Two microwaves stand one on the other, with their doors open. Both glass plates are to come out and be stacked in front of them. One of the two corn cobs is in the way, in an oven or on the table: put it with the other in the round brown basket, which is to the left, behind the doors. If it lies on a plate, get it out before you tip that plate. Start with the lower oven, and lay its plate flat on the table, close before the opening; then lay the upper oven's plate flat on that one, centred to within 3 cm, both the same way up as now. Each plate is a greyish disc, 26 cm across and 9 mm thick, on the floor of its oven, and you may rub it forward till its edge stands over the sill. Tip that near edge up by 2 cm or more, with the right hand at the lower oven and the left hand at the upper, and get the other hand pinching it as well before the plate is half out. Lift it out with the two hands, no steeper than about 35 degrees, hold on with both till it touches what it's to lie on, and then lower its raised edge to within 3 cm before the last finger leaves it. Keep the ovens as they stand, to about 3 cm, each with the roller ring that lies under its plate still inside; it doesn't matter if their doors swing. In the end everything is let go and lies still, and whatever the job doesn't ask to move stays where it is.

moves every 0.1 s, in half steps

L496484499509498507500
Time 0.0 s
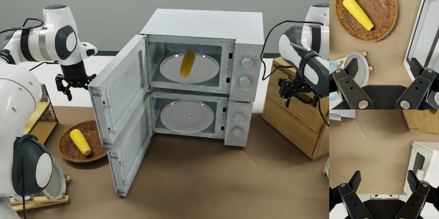C538 R611661453502600497600498493087e601612338 L420658471502600502599499490087e410612352

L494468497518494514500
L487446496531492518500
L488426487541490521500
L487416479549492518500
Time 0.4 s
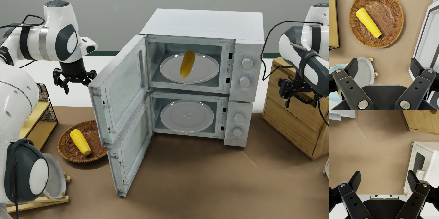C538 R611661453502600497600498493087e601612338 L417651473493598516599508493087e409610346

L487412475552494514500
L486416471553500505500
L488422469555502501500
L492426467554506495500
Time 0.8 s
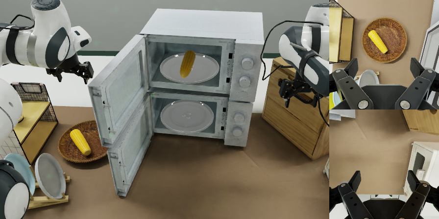C538 R611661453502600497600498493087e601612338 L415636473490590542599513496087e406608330

L498430466554510493500
L503432463551514488500
L505434463549518486500
L514436466544524482500
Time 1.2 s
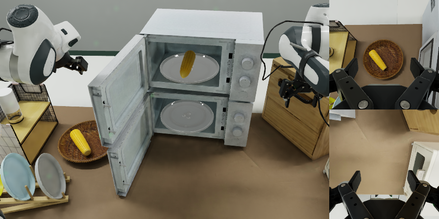C538 R611661453502600497600498493087e601612338 L415624470498577564599509493087e402610315

L526438469541528477500
L541440477537532473500
L550442484533536470500
L562444496526540469500
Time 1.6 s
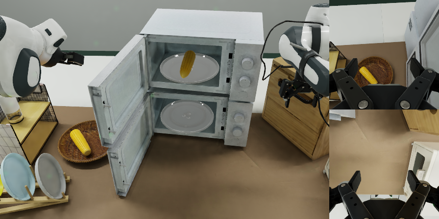C538 R611661453502600497600498493087e601612338 L419615468514564576598501482087e396612307

L571446507522542467500
L581450522518542469500
L587452534515540474500
L581456536509534479500
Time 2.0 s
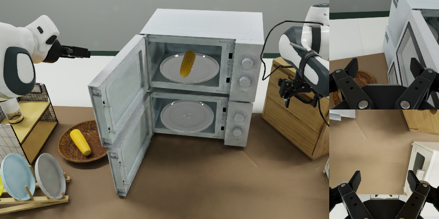C538 R611661453502600497600498493087e601612338 L428609469538553576592489462087e388613309

L584454542508528485500
L587452548507526489500
L593452551505524491500
L572460543503518494500
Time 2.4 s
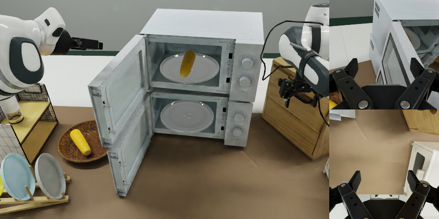C538 R611661453502600497600498493087e601612338 L441603474552547571584483449087e387612318

L574464541501516496500
L577462537502516500500
L589460535500518500500
L570466530500514502500
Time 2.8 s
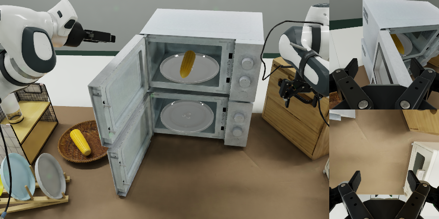C538 R611661453502600497600498493087e601612338 L452600479558546568580483443087e391610326

L574468529500512504495
L580470528499510506495
L592468529499512508495
L573474523499508506500
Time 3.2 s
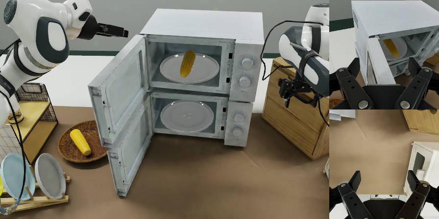C538 R611661453502600497600498493087e601612338 L463597481559548565578485439082e397609332

L578480525497506506500
L582488524495504509500
L593488521493504509500
L601498522493502511500
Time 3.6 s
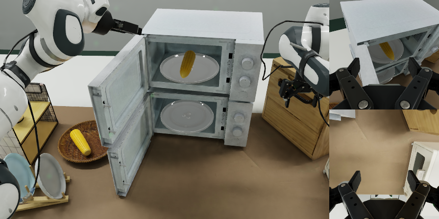C538 R611661453502600497600498493087e601612338 L474596484559551562576489437082e404609338

L604506523492498513500
L600514524492496515500
L594526525490490517500
L588534525490488517500
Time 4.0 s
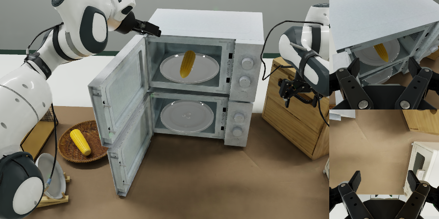C538 R611661453502600497600498493087e601612338 L488601486555558560577492437082e413610344

L584540524490486517500
L577548523490484519500
L571554521492480519500
L567558520492478519500
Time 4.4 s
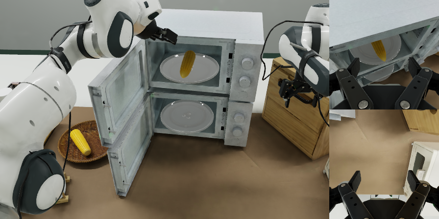C538 R611661453502600497600498493087e601612338 L500610488546565561582497442082e421612349

L561564517494476519500
L554568515496474519500
L548570514498472518500
L544572513504472518500
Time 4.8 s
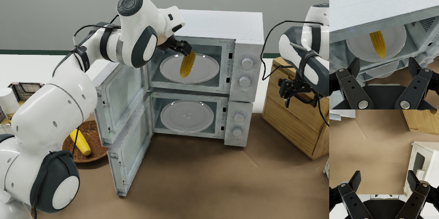C538 R611661453502600497600498493087e601612338 L508622490532570564587504452082e427614352

L540574513510470517500
L536574512514470514500
L530576510520472512500
L522570511521476507500
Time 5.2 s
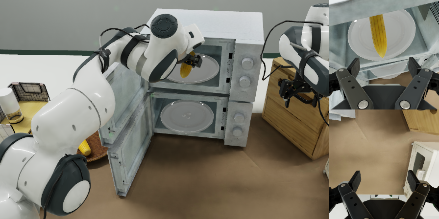C538 R611661453502600497600498493087e601612338 L514634492516568571592516465082e433616353

L515560508521482505500
L509550507519486504500
L502530502514490500500
L500522502514492498500
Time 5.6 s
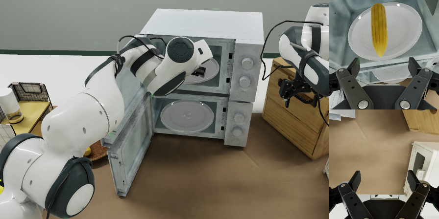C538 R611661453502600497600498493087e601612338 L515642493508562578594522472082e435616352

L499516504514494498500
L499518504514496498500
L500518502512496499500
L500518502512496499500
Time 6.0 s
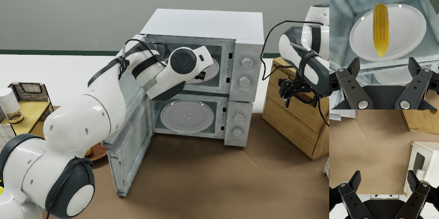C538 R611661453502600497600498493087e601612338 L515645495506558581594524475082e435616352

L502516502510496499500
L502514502510498497500
L502510502508498497500
L500506502508498497500
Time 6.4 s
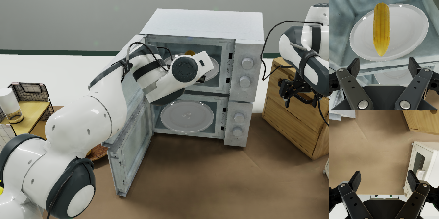C538 R611661453502600497600498493087e601612338 L515647495505555583594525478082e435616352

L502502500506498497500
hold
L504498498
L504498500
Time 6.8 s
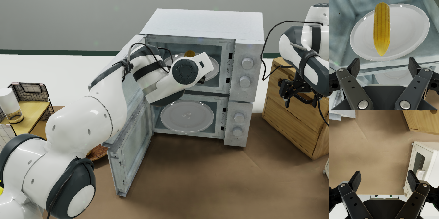C538 R611661453502600497600498493087e601612338 L515648495505554584594525478082e435616352

L504498500
hold
hold
hold
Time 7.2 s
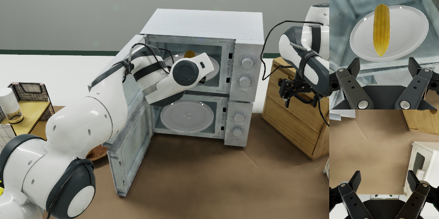C538 R611661453502600497600498493087e601612338 L515648495505553584595524479082e435616351

hold
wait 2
L500502518
L503506538
L504510564
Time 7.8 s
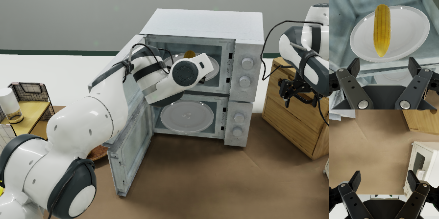C538 R611661453502600497600498493087e601612338 L515648497505553585595524479082e436617352

L507512588
L511512601
L515512607
L520514596
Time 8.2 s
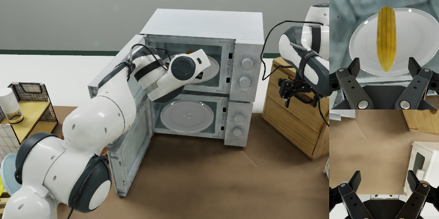C538 R611661453502600497600498493087e601612338 L514651508505553585595524480082e442622359

L521516588
L521516574
L518516564
L516512550500504500460
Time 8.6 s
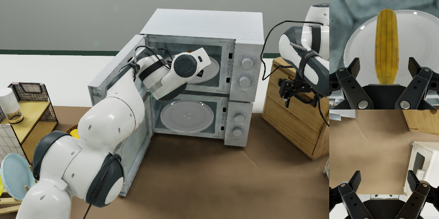C538 R611661453502600497600498493087e601612338 L515654517504553585595524481082e446628366

L513510543500504500460
L510504529498504500460
L509500521498504500460
L506498515498504500460
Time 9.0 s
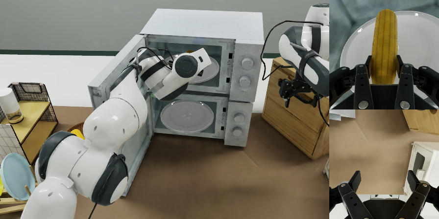C538 R611661453502600497600498493087e601612338 L516655520504552585595525481042e448631369

L505498511496504500460
L503496512496504500460
L503496512496504500460
L499488506498502500460
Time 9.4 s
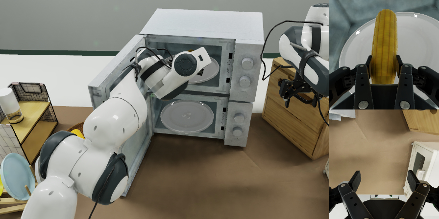C538 R611661453502600497600498493087e601612338 L517655521506552585595524479041e448631369

L498480498
L495470474
L492464455
L483470426
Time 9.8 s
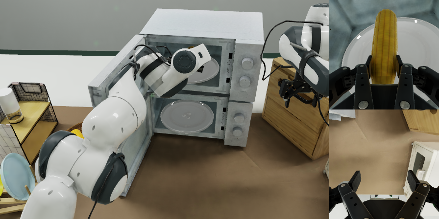C538 R611661453502600497600498493087e601612338 L517651521506551586595524479041e447631370

L474476401
L468488401494498503490
L458498392494496501490
L454504387494496499490
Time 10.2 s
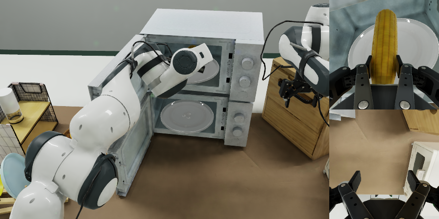C538 R611661453502600497600498493087e601612338 L517645511507550586594526478041e443624361

L455510397494496499490
L454512389492496499490
L454514387492496499490
L457514395494498499490
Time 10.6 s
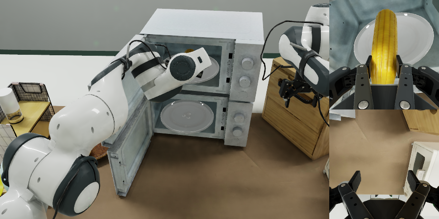C538 R611661453502600497600498493087e601612338 L513644499506551586594526478041e435617353

L459514400494498497490
L461516410494498497490
L464516420496498497490
L469518429
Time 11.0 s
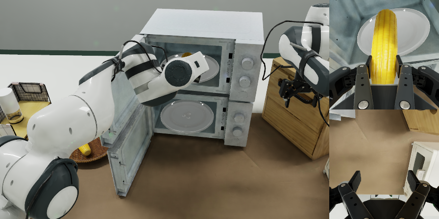C538 R611661453502600497600498493087e601612338 L510643490506551586594525478041e428613348

L474518437
L477518444
L480518454
L482516456
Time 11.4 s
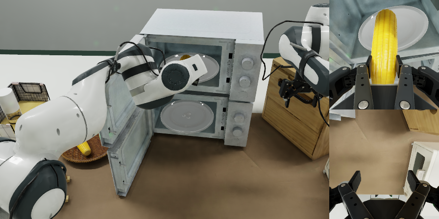C538 R611661453502600497600498493087e601612338 L509643486506552585594525478041e424612345

L483516458
L482514456
L482514456
L483514462
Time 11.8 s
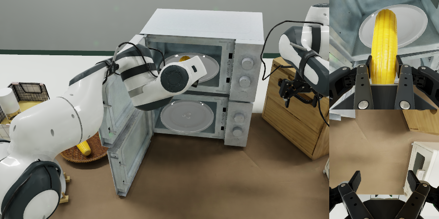C538 R611661453502600497600498493087e601612338 L508643483506552585594525478041e422611344

L486514467
L486516471
L489516473
L489516475
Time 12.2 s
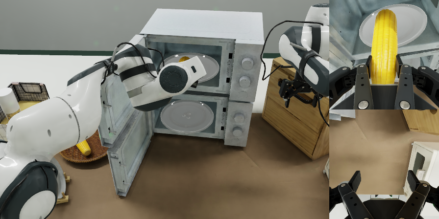C538 R611661453502600497600498493087e601612338 L508643482506552585594525478041e420611344

L489516475
L489512479
L490508485
L493504493
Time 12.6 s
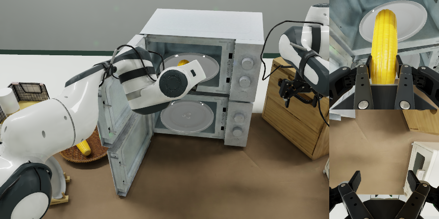C538 R611661453502600497600498493087e601612338 L507645479506553585595524478041e418610343

L496502499
hold
L502500504
L505498505
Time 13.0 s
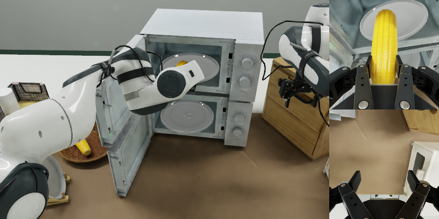C538 R611661453502600497600498493087e601612338 L506645479506553585595524478041e417610342

L505498505
L505498505
L503498506
L503498506
L503498506
L505498505
L492480485498502496490
L481462464497504492490
L476458457497504492490
L465448442495504489490
L457448429495506489490
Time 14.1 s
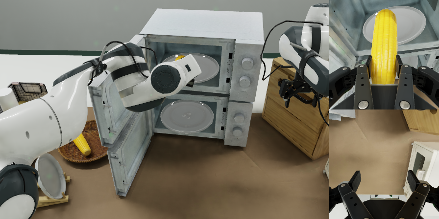C538 R611661453502600497600498493087e601612338 L504638476509552585596520478041e412609340

L452444419492508487490
L457458427493508491490
L455458427495506491490
R498500500 L452458425497506488490
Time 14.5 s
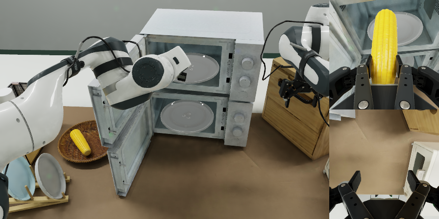C538 R611661453502600497600498493087e601612338 L498628469513551585597513477041e402609336

L452452423499506488490
L457460433499504490490
R488504499503496496500 L451456433501502490490
R478508501507492491500 L447452434503500490490
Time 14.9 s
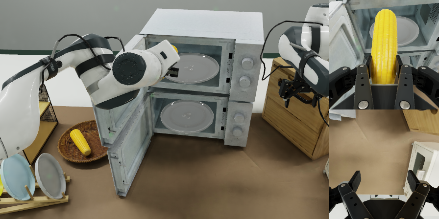C538 R610661453503600498600497493087e601612338 L493620461517550585597507476041e392610332

R470510500508488487500 L441446433506496487490
R475508495508488487500 L448456442507496489490
R471506492510486483495 L444454442509494491490
R469508490514486480495 L441454445509490491490
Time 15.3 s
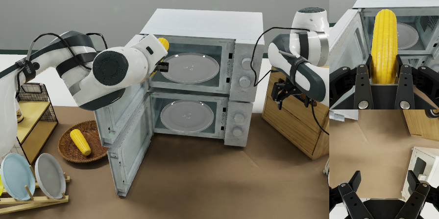C538 R605663455509600502600491500085e600611336 L486612455518546587598502479041e384612327

R462510489515482478500 L436446441511486491490
R468510486514486480500 L447456448509488493490
R466510486514486480500 L441456451511484495490
R464512488515484478500 L436456454514478496490
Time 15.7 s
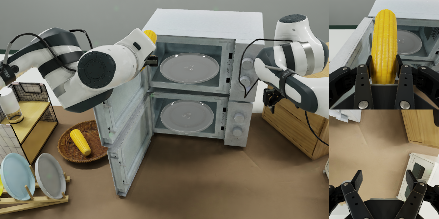C538 R599665455517598509598482508082e597610331 L478604450514541590599498486041e380614322

R461516491517482476500 L428452455516474498490
R470512490514488480500 L447466460512480501490
R464516488515484478500 L439468465510474503490
R459518493519480473500 L430468470511466507490
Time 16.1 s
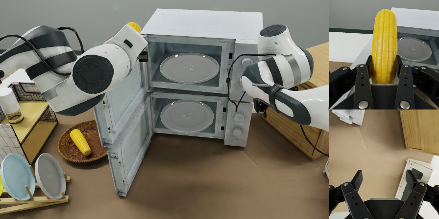C538 R593668456526595517594471515082e596609327 L469597445502536593600498498041e378615317

R465514492517484478500 L440472475509468507490
R453520494519480473494 L439468481509462509490
R447524496520476469494 L434466488507456509490
R440532503522472465492 L429466499503450512490
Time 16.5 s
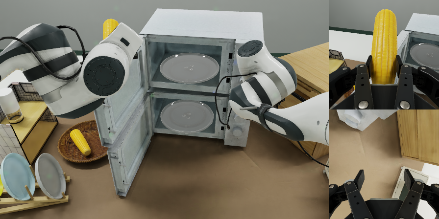C538 R585671457537589528587457523076e594608324 L458593443483533593598501518041e381614313

R432538504524468465500 L433468508501446512490
R429542509524466465495 L440472522497444510490
R431544511522464467500 L446478533495444509490
R431546515520464469495 L449484547493444505490
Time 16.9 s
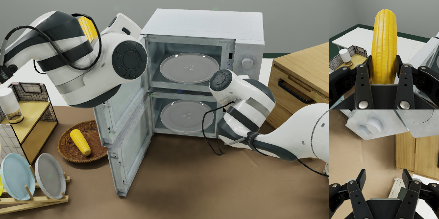C538 R573678460545577545573439532071e592608323 L446591445457533584590506544041e391611315

R430548521521464471500 L451488557490446503490
R450536518515474478500 L468490548492460501490
R450538522514474480500 L468496554490462497490
R447540527512472482500 L465502561487462496490
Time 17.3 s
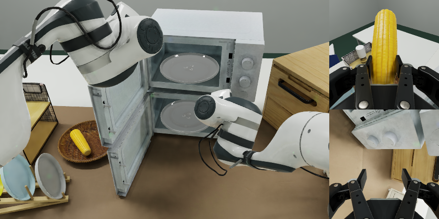C538 R564685462547567557558428537069e590609325 L439590452439536571578508562041e402609324

R451536526512474484500 L467504557487466494490
R449542527510472485500 L466518567485468490490
R447544529510472485500 L466528571484470486490
R445544529510470487500 L465532573484472484490
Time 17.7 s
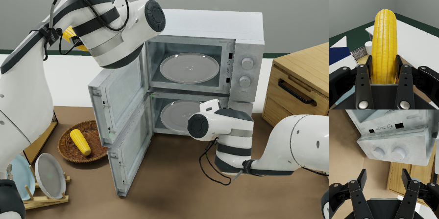C538 R557691466543560567546421541069e589610329 L431593461430541558566509574041e411609334

R441548531508470487493 L465540575482476484490
R439550532508468487493 L467546577482478484490
R439550532508468487494 L469550574480482484490
R438552534507468489500 L473556572480486482490
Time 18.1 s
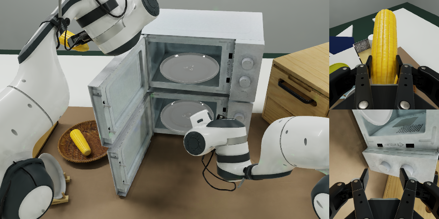C538 R548698470536554576532417544062e587612334 L425600472427549547558509581041e418611345

R436554536507466491500 L472560570478490483490
R434552540507466491500 L474562568478494483490
R431552545505466493495 L474566564475498481490
R427552547505466493495 L476570563475502481490
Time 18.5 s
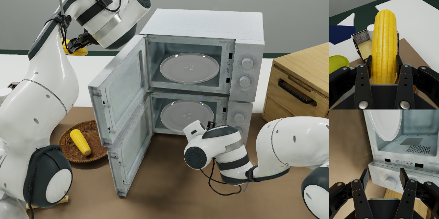C538 R540707473526551582519414547060e585615341 L420610480428559537553512584041e422614355

R426552550505466495500 L478572563477504481490
R426556552505464495500 L480574563477508479490
R426558552504464498500 L479578561479510476490
R428558553504464498500 L481578559479512476490
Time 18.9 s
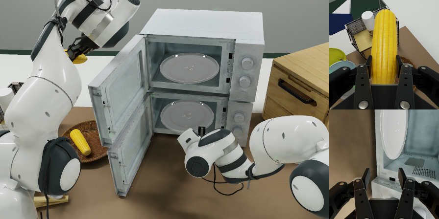C538 R530715478512548587507413548057e583619348 L416622488435569531554515583041e423617362

R430556555504464500500 L481582557481514474490
R431556559506464501500 L483584555480514472490
R433556561506464501500 L482584553482516472490
R444548555504470501495 L484586548482516472490
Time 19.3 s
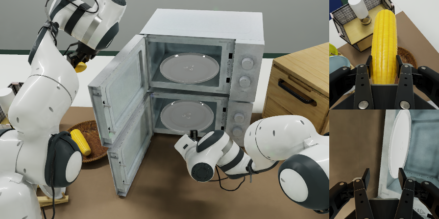C538 R521723483498546589497411546057e582626357 L413635494444579526559515579041e422619367

R456540552504476503495 L486586546484518470490
R465530547502480504500 L487588544484518470490
R476516535502486504500 L489592542486518469490
R485508526500492504500 L491594537488518469490
